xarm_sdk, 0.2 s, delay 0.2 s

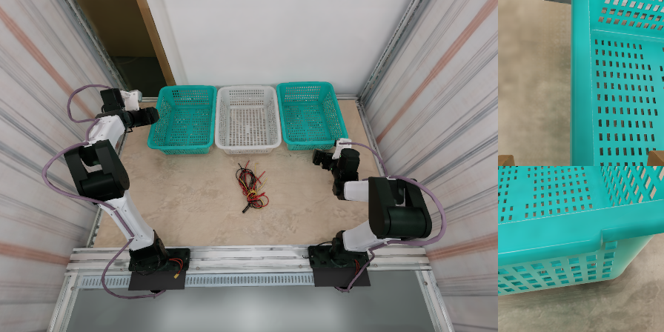R 382 -335 74, 89 -6 -46, -11 -99 -8, 93. L 533 403 140, 72 -15 -68, 0 -98 22, 57. Camera -114 -1 851, 49 0 -87, -2 -100 -1
right.set_servo_cartesian([382.1, -334.9, 73.6, -170.5, -62.5, -14.8])
right.set_gripper_position(850)
left.set_servo_cartesian([533.3, 402.6, 140.1, 162.1, -44.4, 12.9])
left.set_gripper_position(521)

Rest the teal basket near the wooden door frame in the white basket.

left.set_servo_cartesian([540.4, 400.1, 132.4, 161.1, -44.2, 13.4])
left.set_gripper_position(444)
